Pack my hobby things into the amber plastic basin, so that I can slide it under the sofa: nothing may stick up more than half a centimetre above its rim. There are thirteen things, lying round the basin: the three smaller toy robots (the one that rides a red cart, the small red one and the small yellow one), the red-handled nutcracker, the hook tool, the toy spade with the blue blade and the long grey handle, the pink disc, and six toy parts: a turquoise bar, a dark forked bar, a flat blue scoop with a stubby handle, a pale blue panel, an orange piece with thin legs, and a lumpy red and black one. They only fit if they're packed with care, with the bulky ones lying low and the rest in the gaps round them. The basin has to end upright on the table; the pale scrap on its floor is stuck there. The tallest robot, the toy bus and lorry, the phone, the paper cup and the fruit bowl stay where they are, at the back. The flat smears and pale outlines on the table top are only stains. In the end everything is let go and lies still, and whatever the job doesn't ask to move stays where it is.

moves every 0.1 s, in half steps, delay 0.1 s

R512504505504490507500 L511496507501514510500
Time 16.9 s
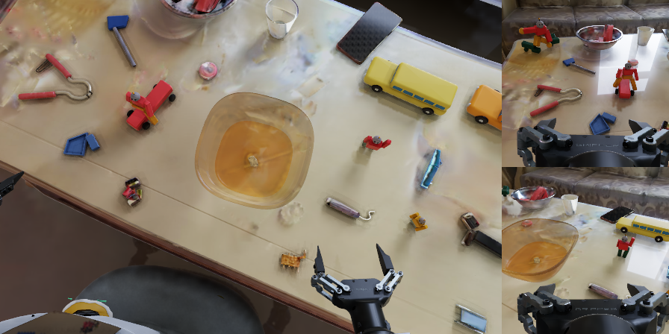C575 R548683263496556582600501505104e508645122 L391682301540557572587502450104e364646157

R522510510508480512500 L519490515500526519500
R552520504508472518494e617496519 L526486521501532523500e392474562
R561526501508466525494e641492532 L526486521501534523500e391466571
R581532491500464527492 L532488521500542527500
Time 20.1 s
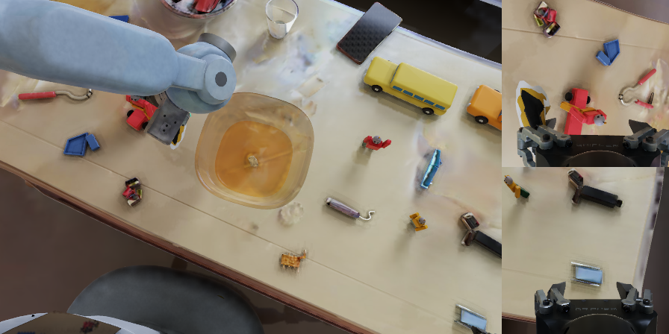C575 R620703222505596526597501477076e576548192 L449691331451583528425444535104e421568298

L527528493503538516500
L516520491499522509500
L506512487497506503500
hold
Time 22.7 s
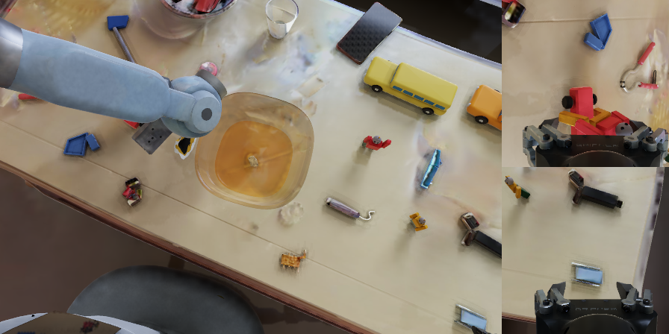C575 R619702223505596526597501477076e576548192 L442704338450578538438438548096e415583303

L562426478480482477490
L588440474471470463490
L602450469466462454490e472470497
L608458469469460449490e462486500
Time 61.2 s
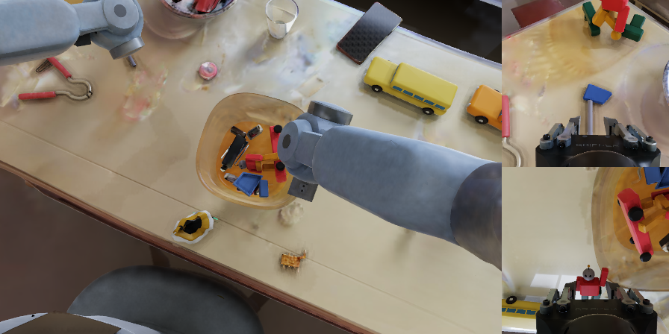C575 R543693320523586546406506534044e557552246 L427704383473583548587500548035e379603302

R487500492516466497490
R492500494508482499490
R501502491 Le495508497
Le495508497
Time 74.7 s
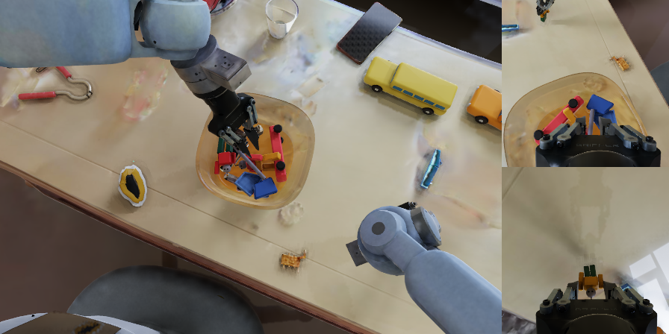C575 R596706274554582520463502593037e589585200 L506684305537587468439497421021e397586305

R458420526497510518490 L445498591504428524514
R434436538492520534490 L447506591504428520510
R425446556491528545490 L447518589503428516514e500436487
R422458559491534551490 L445528589504428513510e526410483
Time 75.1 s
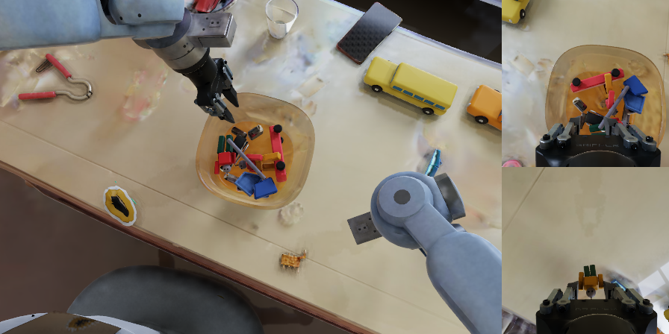C575 R585694277540591509473502596037e589584196 L497683324536593489488493401037e390581304

R423468561496538554490 L433542599509424514514
R423478554497540556490 L432548595510424511509
R420486553501544556490e497502524 L442556580508426504512e497514503
R420488557505546555490e500510513 L448560573506428500508
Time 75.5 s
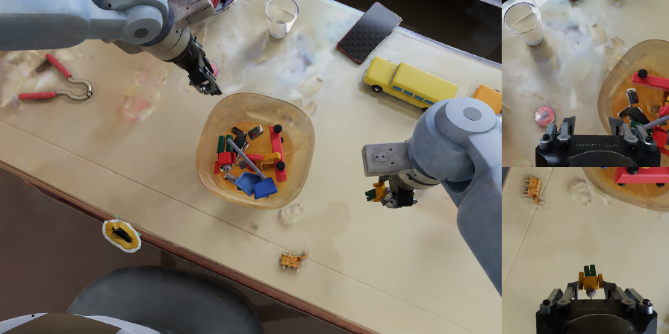C575 R565688287500600500501500600037e588582204 L486690344530594513542499409051e391574302

R420496551509550554490 L453558562506438498510
R417502550511552553490 L462552552507448496507
R416508546513556553490 L473542540506458494507e508520506
R414510547515558552490 L479536532504466492500e509516503
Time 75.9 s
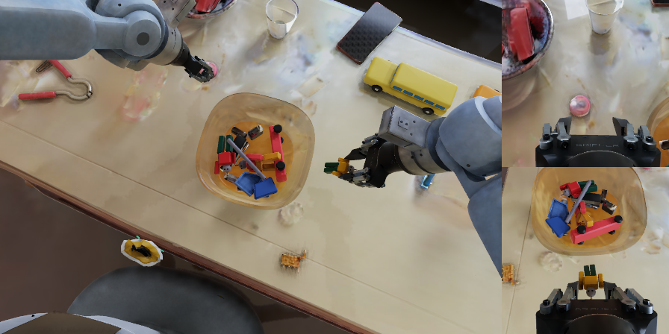C575 R547687299463592514538501593037e589586204 L478699357524592530576501435062e391579303

R421514534514550544490 L483522518501482497500
R429516527514544536490 L491512505
R440510522512536530490 L497506499
R447508513510528524490 L497506499
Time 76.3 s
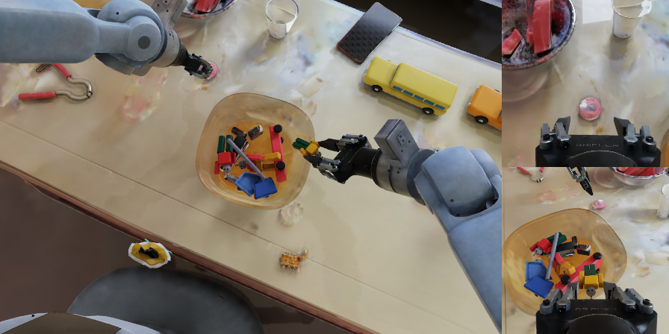C575 R532690308448576540568508573037e590593197 L476702361523591534583500444065e392581304

R470502505506514513490 L497506499
R485498499 L497504499
R497494503 L499504498
R497494503
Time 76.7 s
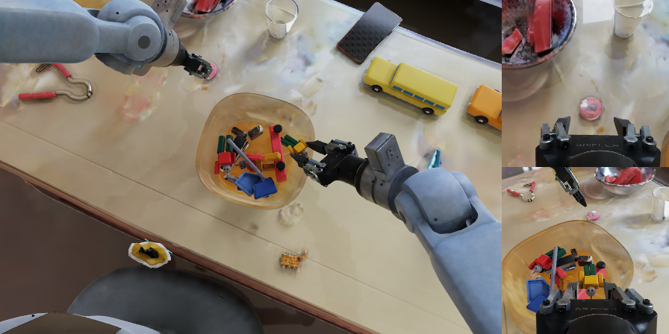C575 R528691309447570547574511566037e590594196 L476703361522592533583500445065e392581304

R497494503
R497494503
R498496501
hold
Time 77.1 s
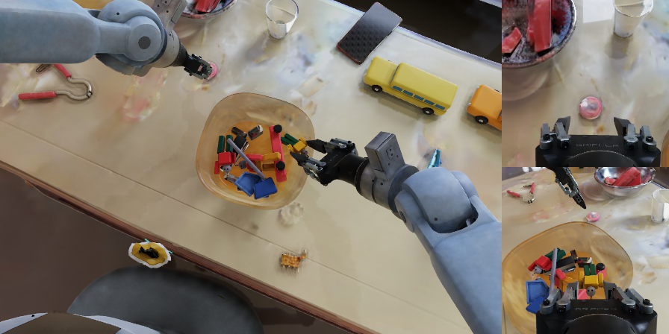C575 R527691309447570548574511566037e590595196 L476703361522592533583500444065e392581304

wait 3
R483500507499496503490 L504516505
R469498516500492506490 L506534513
R447498532499486509490 L510550518
R437500539498484507490 L512554524
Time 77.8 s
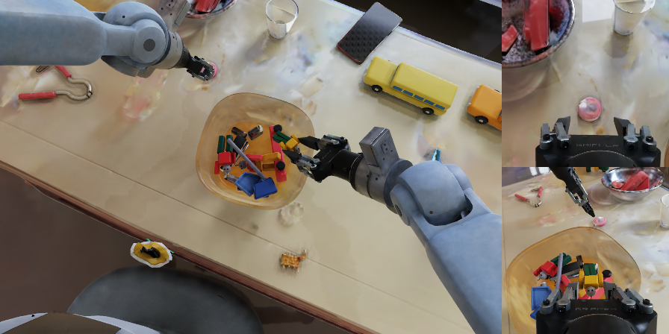C575 R522690311442568545570514570037e589595201 L477707362522592533583500444065e394584304

R421498549498484501490 L509546520
R414498553498486494490 L506536517
R419512549501492491490 L505528515
R432522543503496489490 L507526515
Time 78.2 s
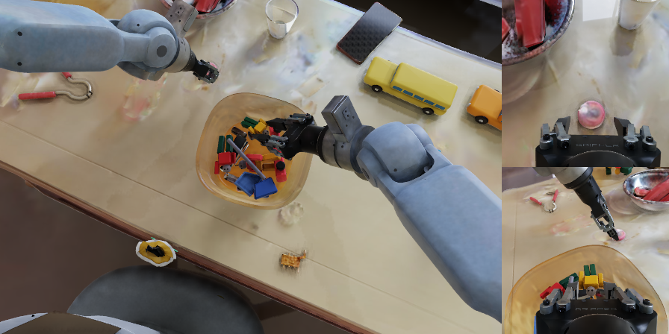C575 R506690320438569538563514576037e586596217 L479716365522592533583500444065e399591305

R462552520500500494490 L503518510503500501463
R484564509 L500508506503500501463e496518501
R506568500 L501502504502500499472e490514501
R504554501e488506527 L501500502499500498487
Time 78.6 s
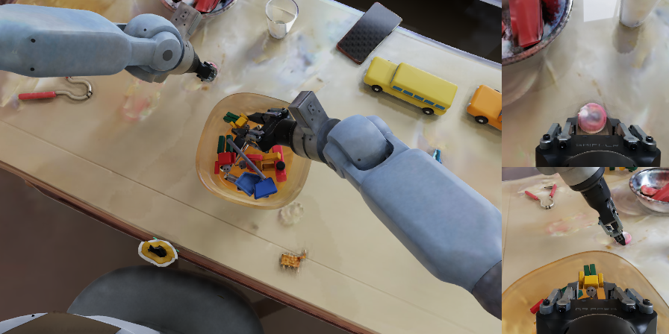C575 R499699324440570538563511577037e583599227 L480719366522592534583501444042e401594305

R503538503e489496525 L498500501500500500487
R505530503 L498500501500500500487
R506516504499500498514 L500484500
R504510501499500498514 L501468497
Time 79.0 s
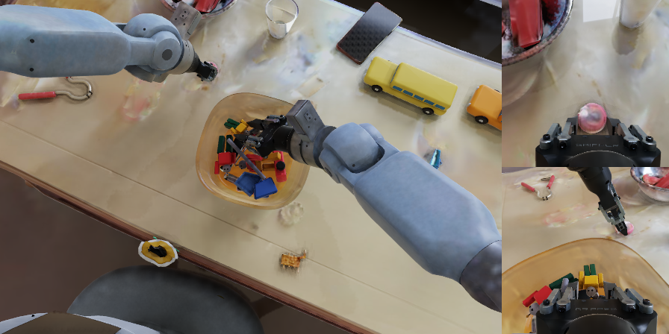C575 R499706324440570538563512577037e581600231 L480719366522592534583501444042e400594305

R503506501499500498512 L517444486500502500490
R502504499e495488512 L529430474500506500490
R502484499e499476504 L549424451501516497490e491456497
R503464503 L558424437501522497490e492456496
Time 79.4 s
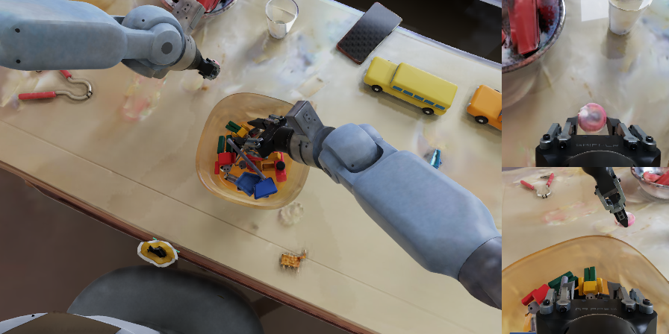C575 R499707324440571538563512577049e581599231 L483709362522592533581501442042e399588305

R501432504 L556434434500522500490
R500414500 L551440444500520500490
R503404489502492499500 L541454457502514499490
R508410472499486498500 L530466469502510499490
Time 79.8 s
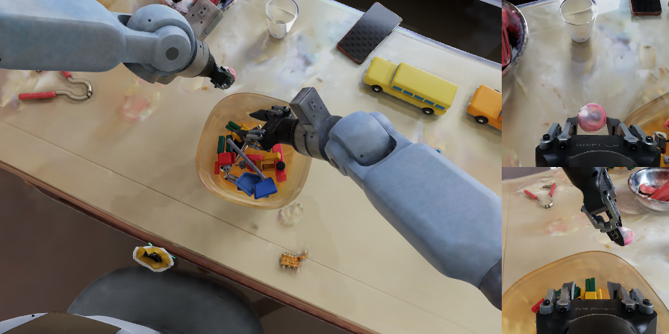C575 R499694323440571537562512578049e583592228 L492698351527592529573501432042e398581304

R521442449496462489500 L517482482500506500490
R528466430494440481500 L508490493
R540484428495434477500 L504496499
R542490430498434475500 L504496499
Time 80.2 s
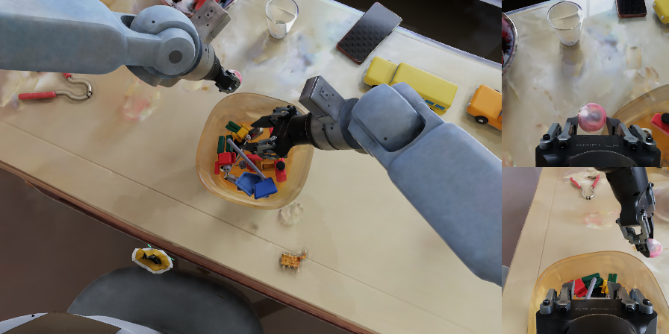C575 R503683310438577514534510593049e583584225 L495695348527592529571501429042e399579304

R541500426501432477506 L504496499
R539504424503432476506 L504496499e508486498
R536512423505432477506 L504498499e508486498
R531516421508432479500
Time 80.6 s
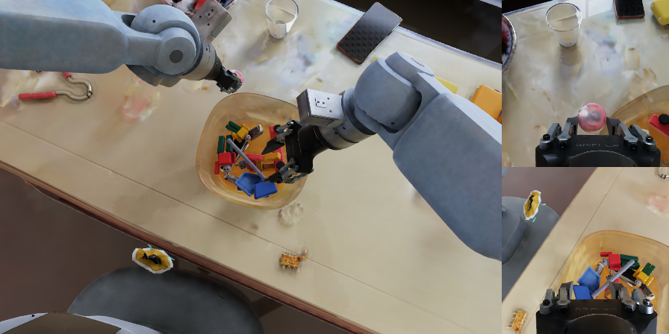C575 R511684294453587487486507599054e580577229 L495694348528592529570501429042e400578304

R531522419510430480500
R528524417513430481500
R526530418513430483500
R524532417515430487500
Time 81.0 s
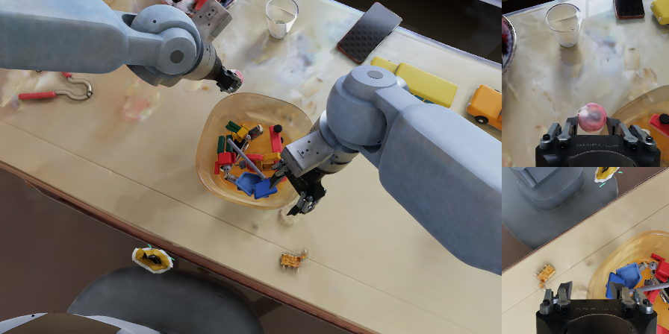C575 R519689278476594477441505580056e579573228 L495694348528592529570501429042e400577304

R522536419516432491505
R521538422517432493505
R514532432515444495500
R507526443512454498500e523524453
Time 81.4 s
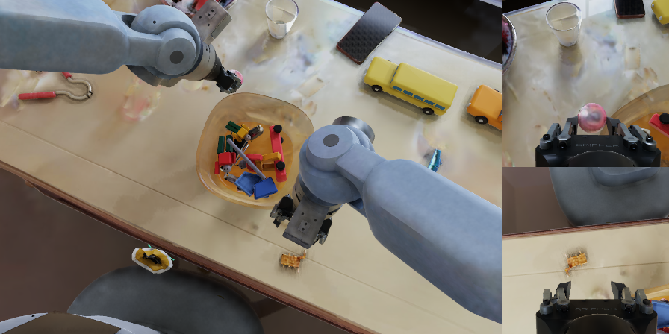C575 R526697264495598483410503544060e582574222 L495694348528592529570501429042e400577304

R507522456510462499500
R505524458509468501500
R502514472504482501500
R497506484
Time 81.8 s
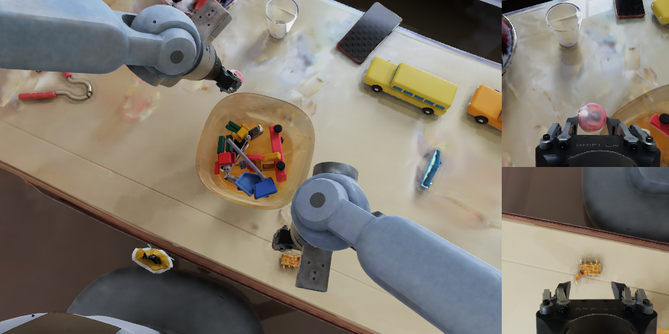C575 R528701257500600490402502520061e586578213 L495694348528592529570501429042e400577304

hold
hold
hold
R500518500 L512498484
R499536498 L525496467
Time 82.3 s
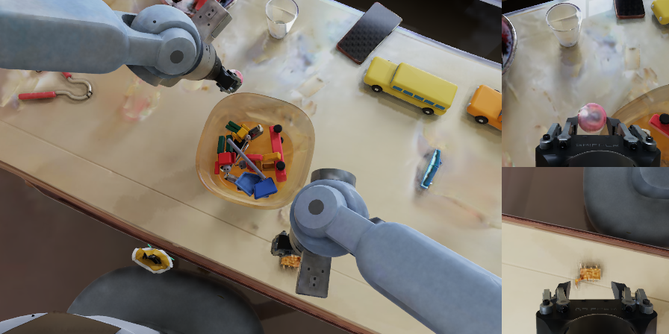C575 R528702256500600490402501518061e586579213 L495694348528592529571501429042e401577304

R499554492 L549494436499500498490
R501560491 L563492417499498496490
R501552491 L560518420
R502540493 L546544435e528558508
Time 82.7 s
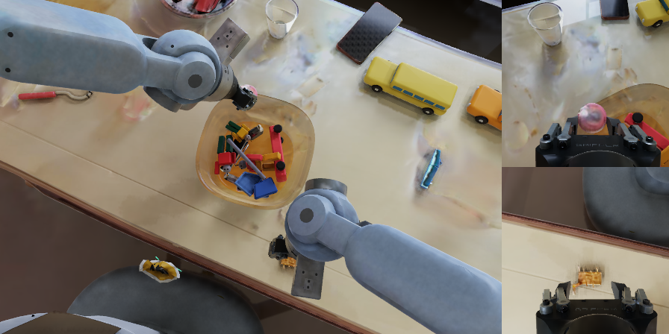C575 R527712255500600490402501518061e585583218 L505694337528591530572500431042e406578304

R501534496 L519564462e510576511
R501532496 L508564480
R503520497500502500464 L499548498
R504510499500502500464 L500536500
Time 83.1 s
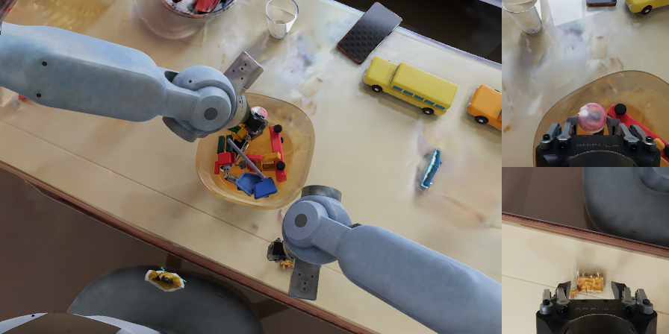C575 R527718254500600490402501518056e585585221 L509704330529591529572500430042e409588305

R503504501500500500473 L500522500498498501514e490540503
R503502501500500500486 L499512498498498501509e486538502
R503502501500500500486 L501504497497498499506
R503502501500502500486
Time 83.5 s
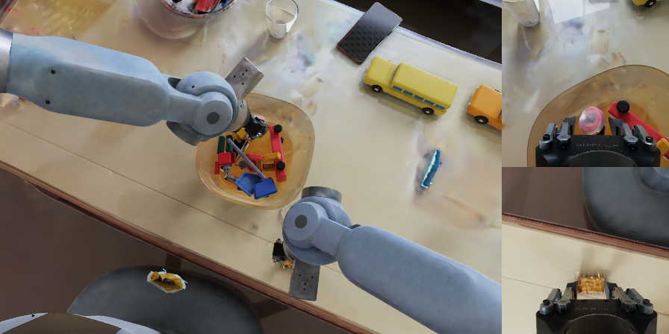C575 R527719254499600490402501518039e585586221 L509708330528592528572499431050e408594305

R503484501 L497480503
R503464501 L496462501
R499432504 L499428503
R496410508 L496408501
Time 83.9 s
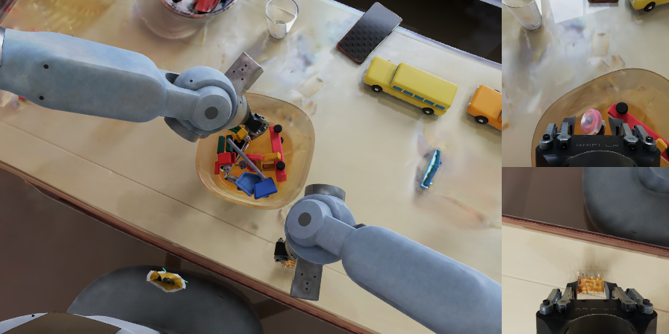C575 R528714253500599489402502520039e585584218 L508703330528592528572499431050e406591305

R493404530503520501490 L462422512508502491500e422470498
R488408548503540501490 L426450520513504483500e379488495
R487426578504558499490e487460519 L388492517517508476500
R486442601503570497490 L378508514524512469500
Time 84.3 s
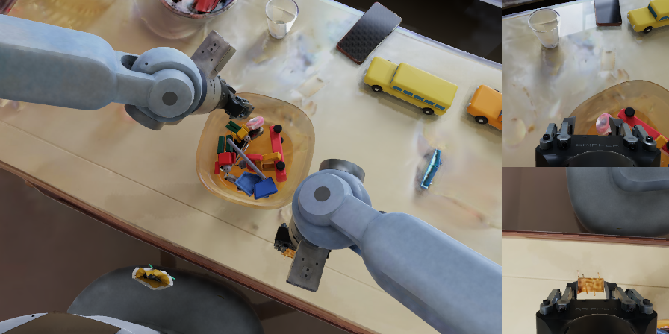C575 R525697258496599489408501539039e585577214 L499689335537586535571498430050e389586303

R489476602503566497490 L361526511525518473505
R489502596504558499490 L361530507524524477505
R492518566500544500490 L358528514524528484506
R495520550499532498490 L357528519524530490500
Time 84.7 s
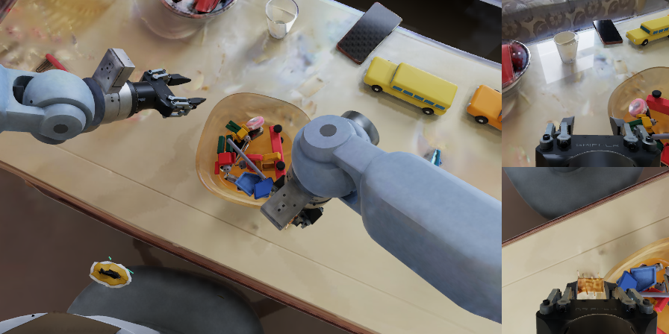C575 R522693276493599493434501575039e581573224 L475691340559568543558501419054e356589293

R497512524500516500490 L355526526520534498500
R501502508 L355524534518536505500
L354520543517536513500
L354520543514538518500e464498461
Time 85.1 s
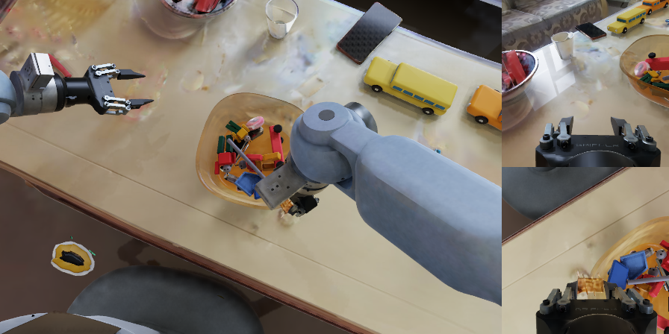C575 R521695281492599493442501582039e580574228 L448695343571562533533512406056e339589279

L355516547510540524506e483494480
L352516550505540530506
L358514550499538536506
L362514547493536542500
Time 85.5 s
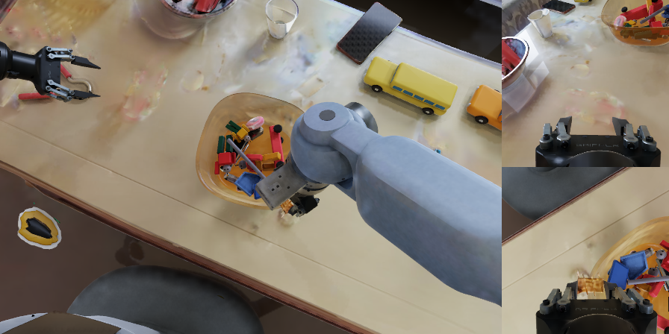C575 R521695281492599493442501582039e580574228 L421700348567573513499519402061e337587277

L381510542489530539500
L398508537490524535500
L416512527488520529500
L429512521488516527500
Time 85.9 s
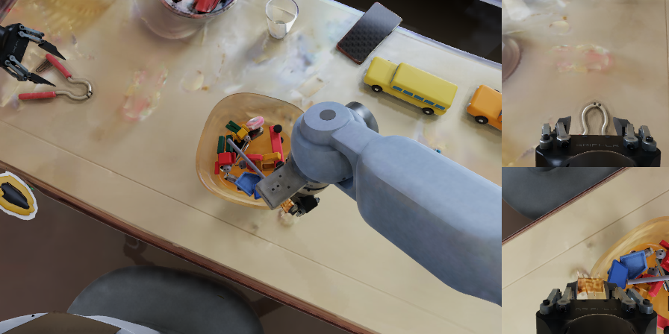C575 R521695281492599493442501582039e580574228 L399701354547588493474507404063e346584285

L458510513494506514500
L483506507
L493506498
L496504499
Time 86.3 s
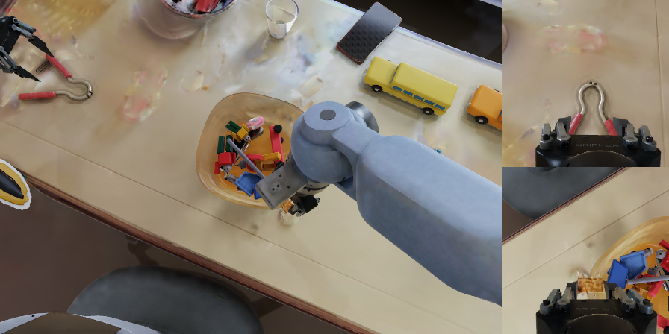C575 R521695281492599493442501582039e580574228 L392703356539591488468501405063e352585290

L496502499
L497502499
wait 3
R493500517
R486500534
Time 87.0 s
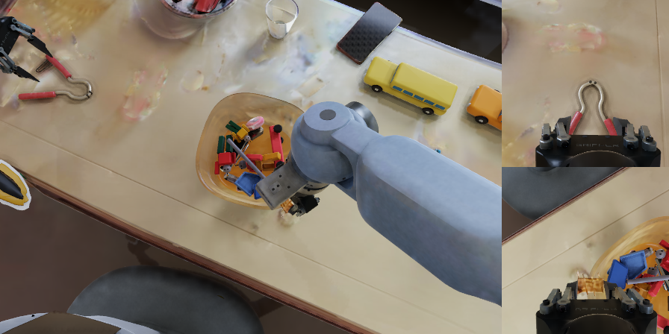C575 R521695281492599493442501582039e579574229 L392703356539591488469501405063e352585290

R473500561
R466500578499498498490
R460498597
R458500606500498500490
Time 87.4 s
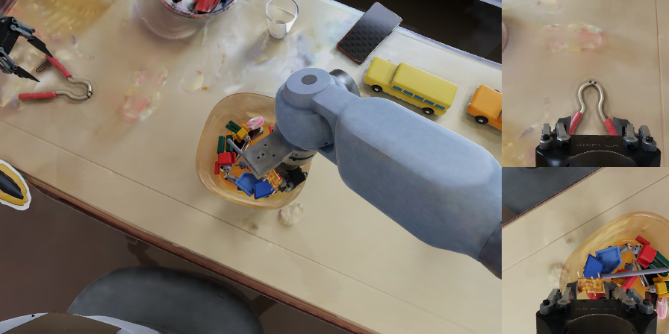C575 R515694294493599493441501581039e573574240 L392703356539591488469501405063e352585290

R458500610
R460500610502500499490
R466518591
R474536569
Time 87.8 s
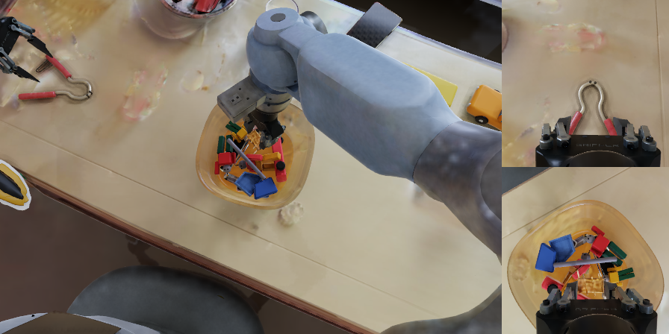C575 R507694315493600494440501580039e561577255 L392703356539591488469501405063e352585290

R488550533
R495550512
R502542499
R499534496
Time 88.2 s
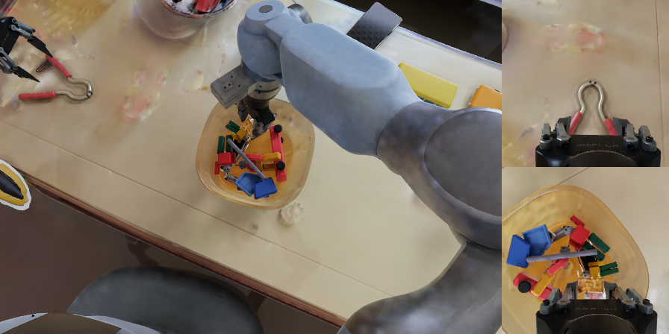C575 R504702322492600494441500580039e556582261 L392703356539591488469501405063e352585290

R497520499498498501514
R499514496498498501509
R501508497499500498506
R499506496
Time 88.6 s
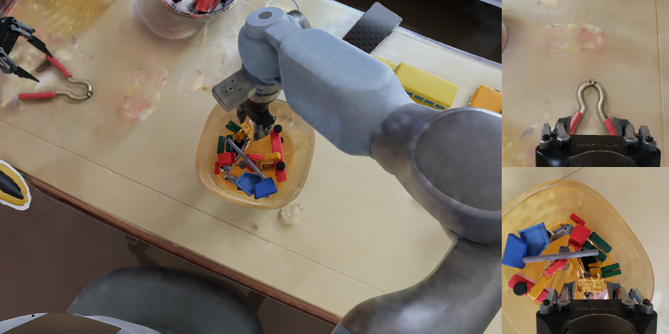C575 R504705322492599494440501580047e555584262 L392703356539592488469501405063e352585290

R497484497
R497464497
R508432498
R519416494
